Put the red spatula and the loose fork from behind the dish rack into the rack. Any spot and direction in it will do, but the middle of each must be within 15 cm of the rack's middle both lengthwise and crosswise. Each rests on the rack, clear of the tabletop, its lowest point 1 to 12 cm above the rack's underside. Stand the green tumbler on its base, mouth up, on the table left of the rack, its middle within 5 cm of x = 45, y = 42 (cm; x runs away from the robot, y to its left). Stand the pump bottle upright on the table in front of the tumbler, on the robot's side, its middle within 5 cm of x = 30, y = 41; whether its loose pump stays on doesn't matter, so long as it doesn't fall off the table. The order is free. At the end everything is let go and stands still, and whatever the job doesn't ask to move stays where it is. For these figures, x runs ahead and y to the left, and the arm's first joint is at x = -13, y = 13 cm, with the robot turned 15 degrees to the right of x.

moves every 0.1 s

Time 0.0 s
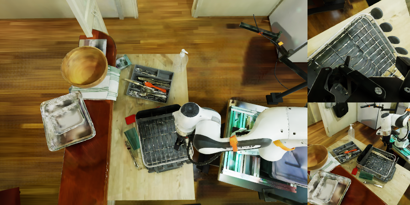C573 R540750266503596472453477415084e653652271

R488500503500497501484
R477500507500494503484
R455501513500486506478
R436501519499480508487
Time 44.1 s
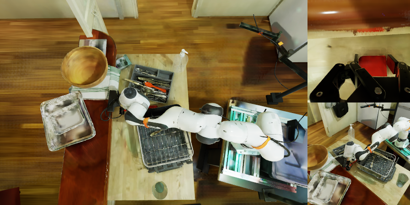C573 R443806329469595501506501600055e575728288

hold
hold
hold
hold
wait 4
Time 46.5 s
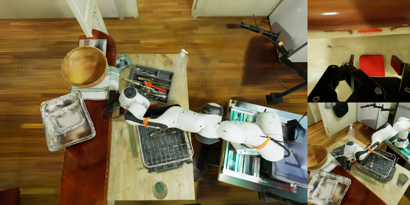C573 R443805329469595501507501600070e575727288

hold
R510497501500498496493
R518494501500497493493
R528491502500497490486
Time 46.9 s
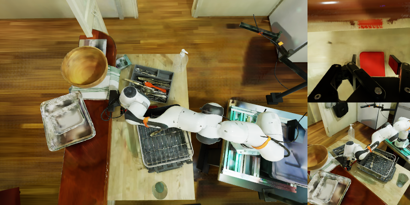C573 R445805329472596500505502600062e575725287

R534489503501496488491
R538489505502496486485
R539490505502496486492
R539493506503497486487
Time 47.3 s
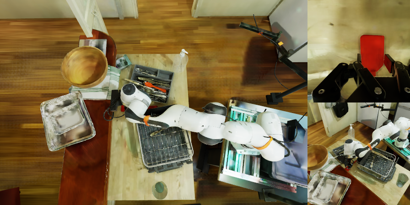C573 R454802329483599498501503600046e576718286

R538495507503497487493
R536497508503497488488
R533498508503497489494
R523498508503498492495e500495492
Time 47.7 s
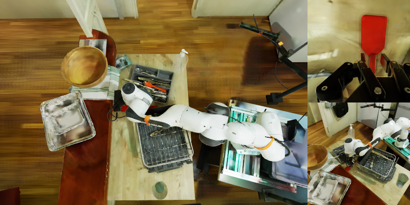C573 R464802329494600497498503600033e576714284

R515498507503499494500e499499493
R507498506503499497500
R502499504
R500500504
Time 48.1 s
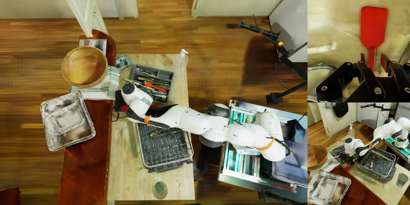C573 R466801329497600499496501600033e577713283

R500500505
R500500505
R499501503
R499502502
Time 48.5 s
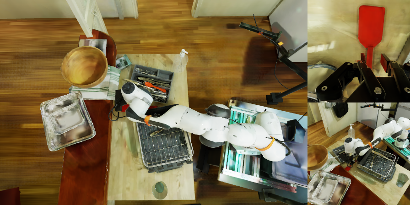C573 R467800331498600499497501600033e577713282

R498503500
R498503500
R498502500
R498501501
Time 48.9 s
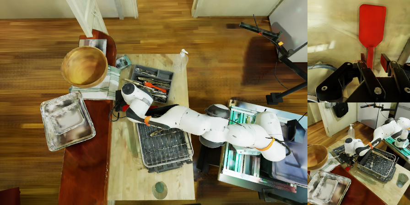C573 R467801330498600500496500600033e576713282

R497500501
R497499501
R497499501
R497499501
R498500501
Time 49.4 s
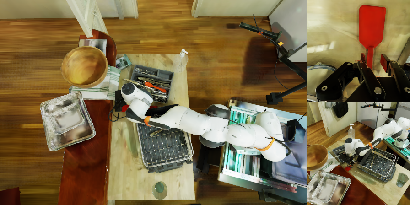C573 R467801330498600500496500600033e576713282

hold
hold
hold
hold
hold
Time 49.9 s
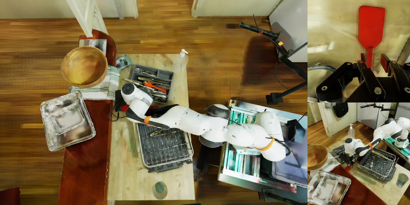C573 R466801331498600500496500600033e576714282

hold
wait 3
R501508499
R503515499
R503520499
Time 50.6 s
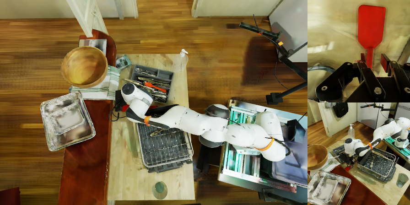C573 R467803331498600500496500600033e576714283

R503522499
R502520499
R502518499
R502511499
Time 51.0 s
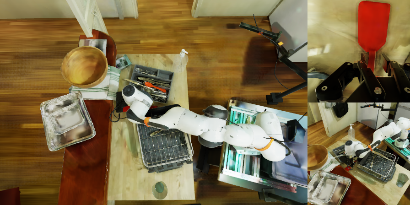C573 R467809331499600500497500600033e575717282

R502506499
R501502499499501501467
R501500499499501501467
R501500499499501501469
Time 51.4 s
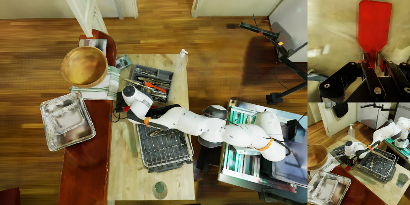C573 R467810331498600500497500600018e575718282

R502500500500501501478
R502501500500500501485
R503501500500500501485
R503501500500500500485
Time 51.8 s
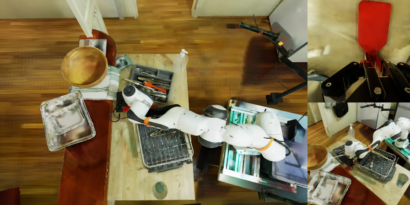C573 R467810331498600500497500600015e575717282

R503501500
R503501500
R503501500
R503501500
R503501500
R503501500
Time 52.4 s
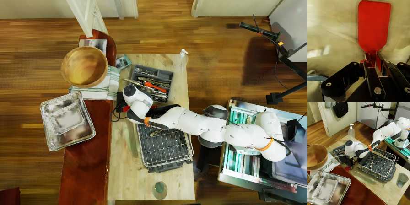C573 R467810331497600500498500600015e576717282

R503501500
R503501500
R503501500
R503501500
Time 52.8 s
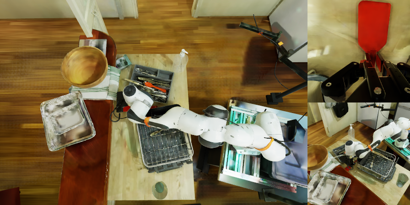C573 R467810331497600500498500600015e576716282

R503501500
R502501500
R502501500
R502501500
R502496500
R502492500
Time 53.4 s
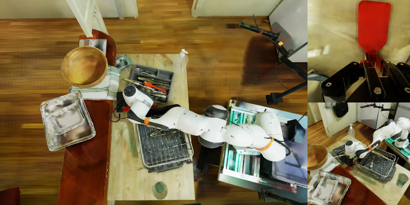C573 R467810331497600500497500600015e576716282

R502478499
R502464499
R502445498
R502429498
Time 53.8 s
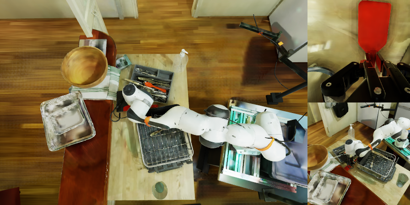C573 R468804331499600500496499600015e576713282

R503418498
R503414498
R503415497
R502419496
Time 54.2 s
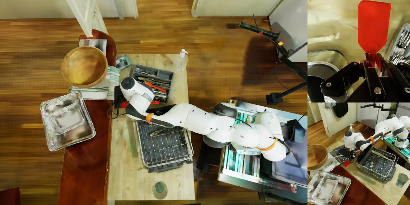C573 R470782331499600500495500600015e580703281

R502428493
R502436489501500501490
R506451481501499501490
R510462474501498501490
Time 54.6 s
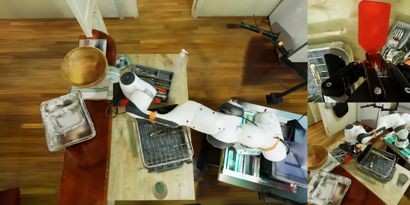C573 R472766328498600499494501600015e583695280

R519475464501496501490
R527483456501494501490
R534486448500492502490e538448454
R540487442500491502490e546446456
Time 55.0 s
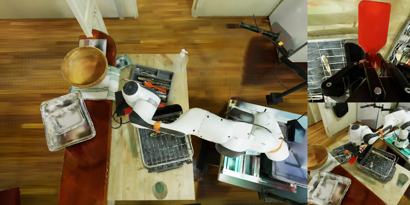C573 R478764315500600501486499599015e589685270

R545488437499491503490
R548489434499490503490
R549493433498490504490
R550496434497490504490
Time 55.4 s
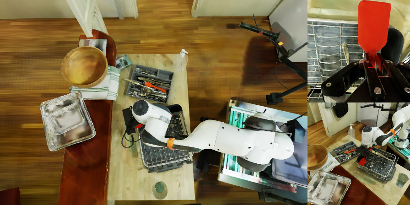C573 R491765294502600502473498596015e603672259

R547500437497491504490
R544503441497492504490
R537507449497494505490
R531509456497495505490
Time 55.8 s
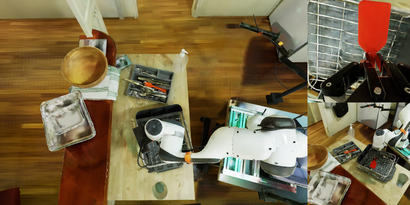C573 R506771275502600501460500592015e616663257

R523512466497498505490
R516513474498499505490
R506514483498501505490
R499514489499503505490
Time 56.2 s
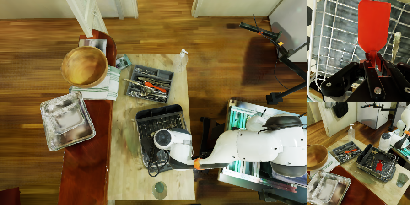C573 R515780265502600500454501589015e621661257

R492512496499504505490
R487511500498505505490
R483509503498505505490
R480509505498505505490
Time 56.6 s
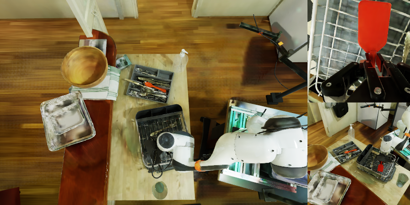C573 R518786263502600500454501589015e620661256

R478507507499505505490
R477505507499505505490
R477501507499505505490
R477499506499505505490
